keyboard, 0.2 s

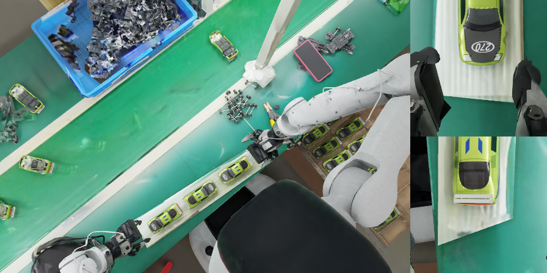R 174 1082 107, -54 72 -44, -56 8 82, 112. L -222 1084 -170, 60 71 35, 57 -7 -82, 54. Camera 1168, 0 99 16, 100 0 0

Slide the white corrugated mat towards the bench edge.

L> f1 w1 z4
